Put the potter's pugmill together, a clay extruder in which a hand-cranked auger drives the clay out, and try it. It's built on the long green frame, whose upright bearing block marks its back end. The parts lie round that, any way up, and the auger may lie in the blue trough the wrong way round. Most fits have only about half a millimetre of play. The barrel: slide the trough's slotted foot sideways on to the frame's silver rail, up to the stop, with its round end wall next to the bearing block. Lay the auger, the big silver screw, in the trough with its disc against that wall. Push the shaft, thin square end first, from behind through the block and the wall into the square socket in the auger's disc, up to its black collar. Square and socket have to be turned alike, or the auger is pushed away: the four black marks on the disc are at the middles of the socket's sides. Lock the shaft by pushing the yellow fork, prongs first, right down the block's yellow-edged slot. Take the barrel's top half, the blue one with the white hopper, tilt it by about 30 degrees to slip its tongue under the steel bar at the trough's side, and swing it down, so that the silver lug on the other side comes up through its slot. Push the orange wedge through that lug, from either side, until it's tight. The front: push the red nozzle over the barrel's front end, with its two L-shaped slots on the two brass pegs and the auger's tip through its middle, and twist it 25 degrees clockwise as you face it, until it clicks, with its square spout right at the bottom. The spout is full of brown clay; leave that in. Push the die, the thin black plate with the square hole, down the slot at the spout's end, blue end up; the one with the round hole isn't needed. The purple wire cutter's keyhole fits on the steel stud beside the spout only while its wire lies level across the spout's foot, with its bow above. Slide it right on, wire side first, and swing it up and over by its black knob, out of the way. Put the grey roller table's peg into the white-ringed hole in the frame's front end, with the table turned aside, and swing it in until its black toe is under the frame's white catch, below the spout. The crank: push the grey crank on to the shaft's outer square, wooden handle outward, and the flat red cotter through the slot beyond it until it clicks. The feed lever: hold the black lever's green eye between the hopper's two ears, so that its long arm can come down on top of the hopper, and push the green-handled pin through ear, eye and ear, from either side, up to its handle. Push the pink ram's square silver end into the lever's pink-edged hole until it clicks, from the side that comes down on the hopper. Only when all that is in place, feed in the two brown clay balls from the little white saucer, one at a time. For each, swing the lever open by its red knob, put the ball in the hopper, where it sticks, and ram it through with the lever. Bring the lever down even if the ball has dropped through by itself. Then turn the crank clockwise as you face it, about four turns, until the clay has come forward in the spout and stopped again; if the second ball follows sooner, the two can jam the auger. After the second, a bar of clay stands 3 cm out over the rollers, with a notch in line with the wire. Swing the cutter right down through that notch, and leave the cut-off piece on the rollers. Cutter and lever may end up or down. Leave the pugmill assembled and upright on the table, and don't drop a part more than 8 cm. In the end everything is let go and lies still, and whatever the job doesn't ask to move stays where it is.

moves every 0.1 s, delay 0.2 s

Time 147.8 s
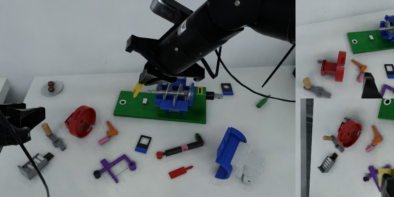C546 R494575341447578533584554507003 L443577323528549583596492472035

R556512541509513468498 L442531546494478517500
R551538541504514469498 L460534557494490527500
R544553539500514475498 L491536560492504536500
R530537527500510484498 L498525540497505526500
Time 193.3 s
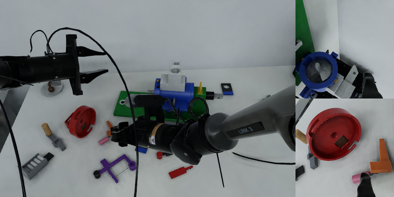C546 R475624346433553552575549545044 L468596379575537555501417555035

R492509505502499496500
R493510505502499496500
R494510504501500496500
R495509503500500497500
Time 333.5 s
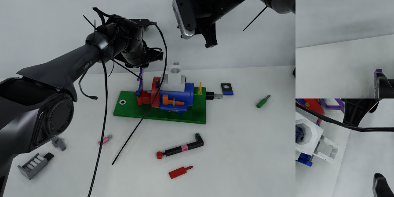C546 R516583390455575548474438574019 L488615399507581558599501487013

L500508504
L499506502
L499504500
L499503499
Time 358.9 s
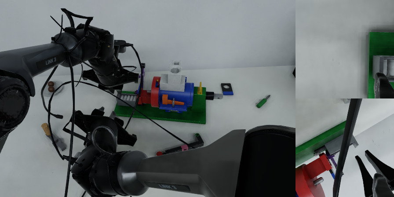C546 R468612349488542590415448513019 L471620377501593537599504488013

R482513491481515539500 L428501514499486501500
R481511491480517541500 L425508516499485500500
R480511491479518541500 L433509514500485500500
R479510491478518541500 L441510512501485499500
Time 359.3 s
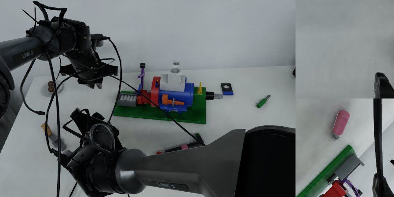C546 R464616345484552584438428532019 L454617380496593537600505499013

R478509491478519541505 L457508509502488499500
R478508492477520540505 L469506508502492499500
R478507491476520539505 L483505505501495500500
R478506491475520538500 L491505504
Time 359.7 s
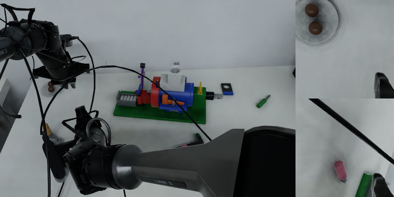C546 R458619342476561575481421558022 L436619382491593536599505514013

R478506490474521537500 L495505503
R478506490473521536500 L495504503
R478506490472521535500 L496504504
R477506491471520535500 L496504503
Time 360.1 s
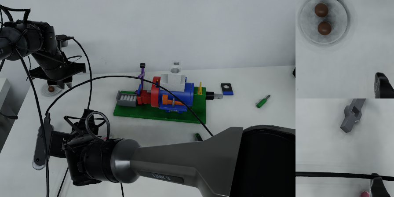C546 R452622338467569565524440576025 L434619382490593536599504516013

R477505494473518532500 L497503503
R477505497476515530500 L497500504
R480503499482511523500 L497499503
R483502501487508518500 L498499503
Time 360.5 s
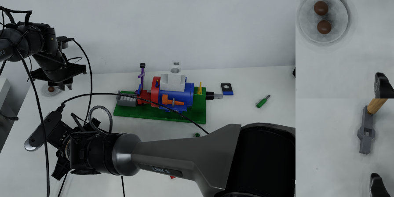C546 R446625335456573552556477579025 L434621383490593535599504517013

R488499502493505511500 L499498502
R492496502497503507500 L500498501
R495494503498502505500
R495494503499501504500
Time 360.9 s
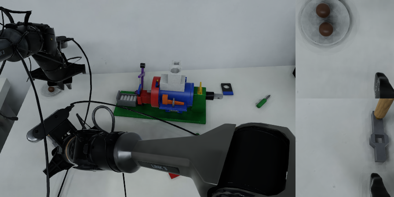C546 R442628334450573547565497576025 L433621383490593536598504517013

R495494503500500504500
R495494503500500504500
R497495502500501503500
R498497502
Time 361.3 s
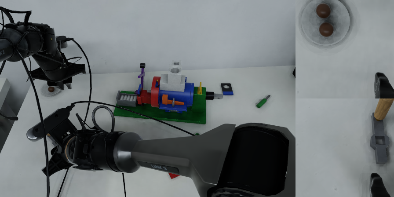C546 R441627334449572547566499575025 L433621383490593536598505517013

R499498501
hold
hold
hold
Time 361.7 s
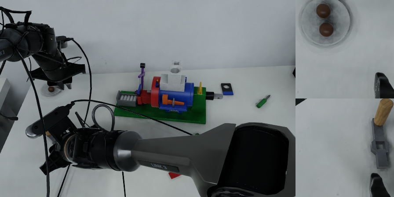C546 R441626335447571547567501574025 L433621383490593536598505517013

hold
R496508505
R492514508
R494513508
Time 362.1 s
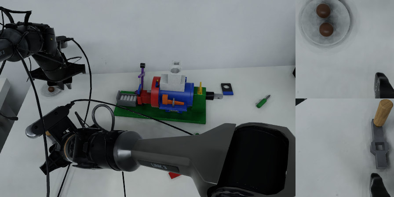C546 R440626335447571547567500574025 L433621383490593536598505517013

R496514508
R497512507
R497511507
R498510506
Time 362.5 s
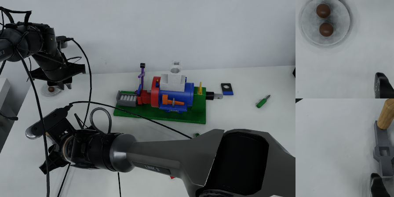C546 R438630338447570547566500575025 L433621383490593536598505517013

R499508504
R499507503
R499507503
R499508504
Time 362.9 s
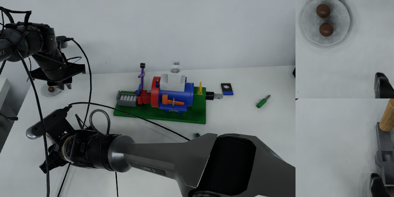C546 R436633339446570547566500575025 L433621383490593536598505517013

R499508505
R500506503
R501504501
R502503500
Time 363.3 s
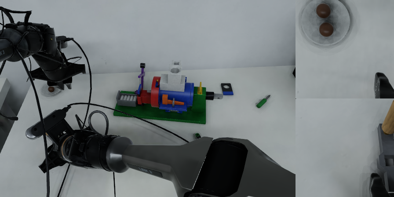C546 R435634341446570547566500575025 L433621383490593536598505517013

R503503500
R503503499
R503503500
R503503500
R503502500
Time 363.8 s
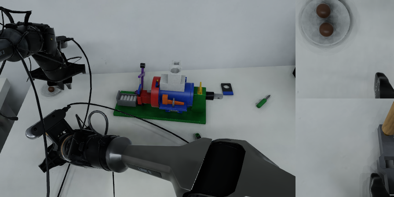C546 R434635341446570548566500575025 L433621383490593536598505517013

R502502500
R502502500
R502502500
R501502500
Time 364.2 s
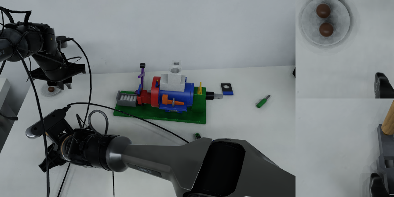C546 R435635341447570547567500575025 L433620383490593536598505517013

R501502499
R501502500
R501502499
R501502499
R501502500
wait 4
R501501499500500500475
R501501499500500500475
R500501499500499500488
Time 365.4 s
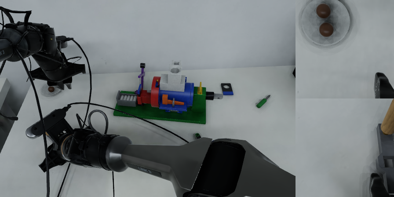C546 R435635341447570547567500574019 L433620383490593536598505517013

R499501499500499500489
R499501499500499500489
R499501499500499500489
hold
hold
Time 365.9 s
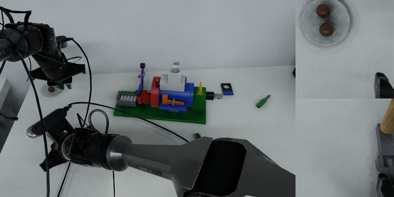C546 R435635341447571547567500574011 L433620383490593536598505517013

hold
hold
R500496499
R500491499
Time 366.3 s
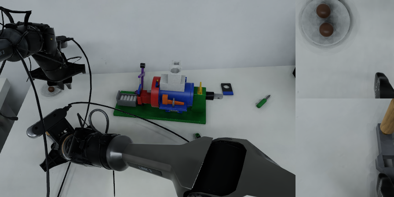C546 R435635341447571547567500575011 L433620383490593536598505517013

R501484500
R501477500
R504488507496505503490
R505499513492509507490
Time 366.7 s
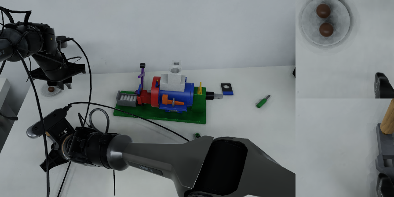C546 R436634341448572546566500575011 L433620383490593536598505517013

R512501523488514510490
R519503532485517511490
R527499537483519511490
R532496537482519510490
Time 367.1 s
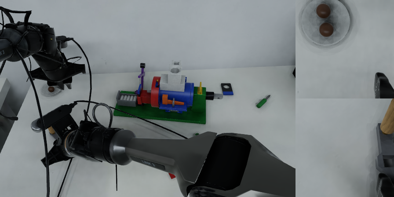C546 R437634343447573544571510569011 L433620383490593536598505517013

R536491534482518508490
R537486531483516507490
R536479526484514507490
R534473522484513507490
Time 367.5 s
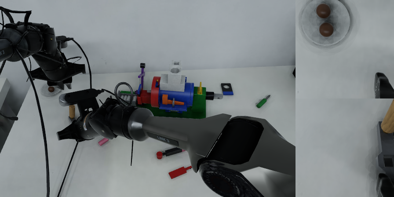C546 R446633354447575541581531550011 L433620383490593536598505517013

R532466519485512509490
R530460517487511510490
R529452515488510512490
R530446513488509513490
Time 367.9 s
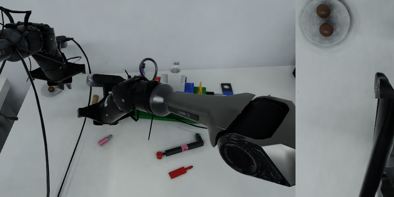C546 R458630360449579533586543529011 L433620383490593536598505517013

R531443510488508514490
R532442508489508514490
R532443504489507514490
R532444501489507514490
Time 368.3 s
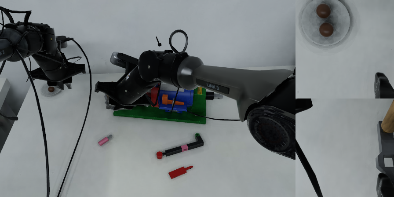C546 R469618363443578526582556510011 L433620383490593536598505517013

R536442496488507515490 L511497497499504498500
R540440493487507516490 L522493493498508496500
R546440488485509517490 L543486486498517494500
R550442484484510518490 L563481479498524492500
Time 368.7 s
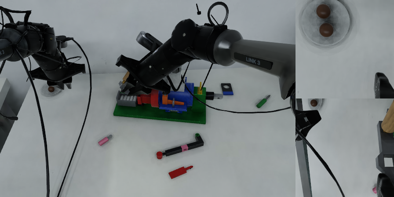C546 R481605363435574519574567492011 L433620383490593536599504516013

R551451481483511517490 L574480472500529493500
R549459479483511515490 L576481467502531493500
R548472480483512512490 L573482463504531494500
R546481480482513510490 L570480463506531494500
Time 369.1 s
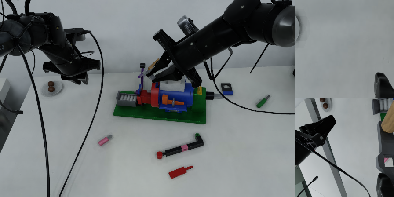C546 R498591358425565514559574468011 L451612378506592538600497491013

R530485487488509507490 L547488475505520496500
R514486494495505504490 L525495487502511497500
R503486498 L509503495500503499500
R499486499 L503505497
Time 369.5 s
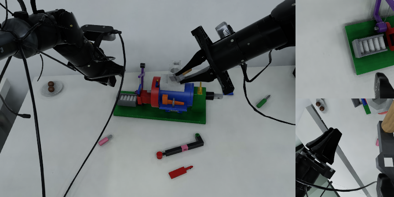C546 R512588353422561513547571447011 L471605369522589539592494461013

R498487499 L502505497
R498487499 L501506497
R498489499 L501505498
R499492500 L501503499
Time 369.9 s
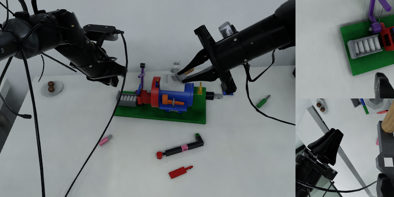C546 R513587353421560513546571446011 L472605369523589539592494460013

R499495501
R499497501
R500498501
hold
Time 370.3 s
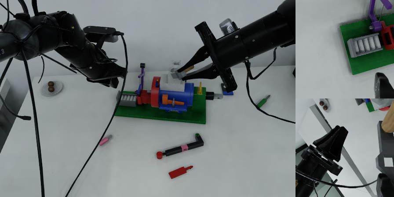C546 R512585352421560513545572447011 L472606368523589539592493460013

R515505496492505501490 L521493486502509498500
R531512491485511503490 L542485473504518497500
R546525489476518502490 L561480466504525496500
R555536491472522501490 L570478467503526496500
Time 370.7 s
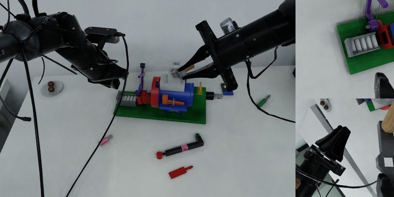C546 R514585352421559513543571444011 L474605366526589538590493456013

R558545498469525500490 L573485475500525497500
R559550503469527499490 L576490482498523497500
R555552512472526499490 L577498488498522497500
R551554517474525499490 L576505490498521497500
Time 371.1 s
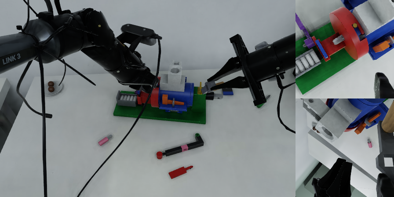C546 R531593351423561516524552418011 L497600357539586532574491433013

R541549527480524499490 L569505490500519496500
R535544535484524498490 L562503490502517495500
R524532534490519498490 L545499492502512496500
R516524528493514499490 L532497494502509496500
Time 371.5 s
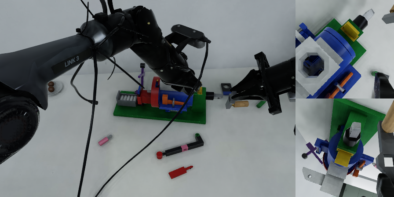C546 R545607357427566520499528404011 L521602355549585521557488418013

R504516516496508499490 L502488483500505499500
R496511509497504499490 L479479472498503502500
R492508505498503499490 L460467464498502504500
R491508503 L451456463500501504500
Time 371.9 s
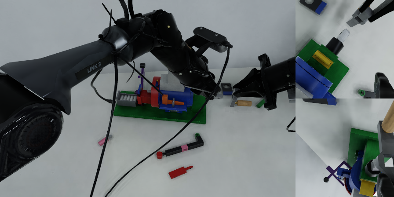C546 R549613365431568526486522404011 L529601351553583517549487414013

R495508502 L446454463502500505500
R499508502 L443456464503500505500
R501508501 L444460461502500505500
R502508501 L445463457502500504500
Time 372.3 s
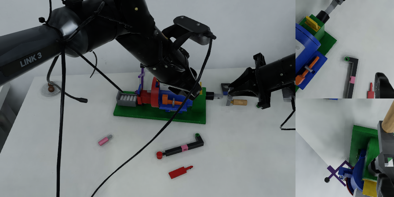C546 R547613366431568526485522404011 L516587339551584517548489413012

R502508501 L451472456500500503500
R502509501 L457481457
R502507501 L465495460498500502500
R501505500 L470505463497500502500
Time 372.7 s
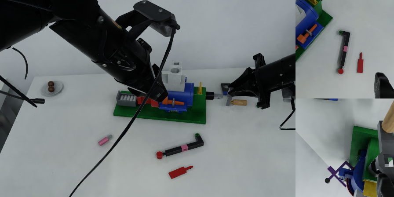C546 R547613366432568526485522404011 L500574325550585519548491413012

R500503499 L475513467496500502500
L478516471496500502500
L483514477497500502500
L486511482
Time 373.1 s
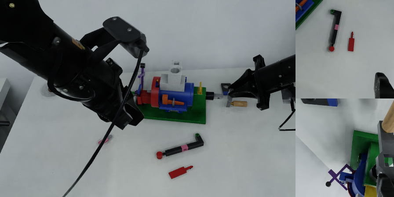C546 R547615366432569527484521404011 L491575313548586517549490413012

L492505491
L495502497
L498499500
L498499500
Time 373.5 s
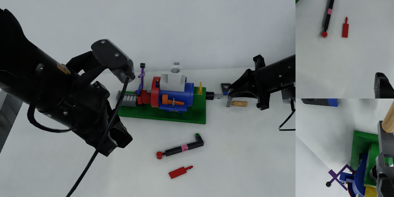C546 R547615366432569527484521404011 L487579308547587515548489413012

L499498500
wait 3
R497500500501499502490
R494499500502497504490
R493499500503496505490
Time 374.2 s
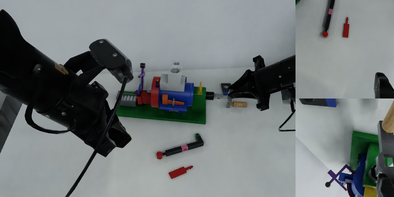C546 R547615366432569526484521404011 L486579308547587516548489413012

R493499499503497504490
R493498498502497503490
R494498498
R494499499
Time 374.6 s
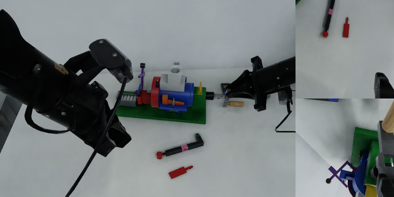C546 R545615367429565527484523404011 L486579308547587516549489413012

R495499499
R497498499
R498498499
R499497499
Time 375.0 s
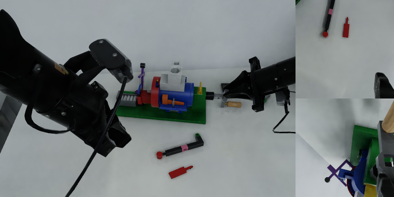C546 R544616367429565527484523404011 L486579308547587516549489413012

R499497499
R499498499
R499498499
R499498500
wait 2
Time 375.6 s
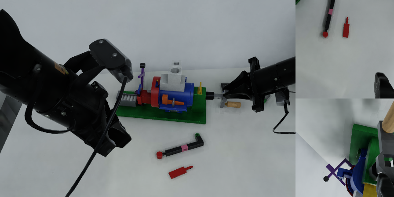C546 R544615366428565526485523404011 L486579308547587516549489413012

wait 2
R502498501
R504497501
R501498500
R499499500
hold
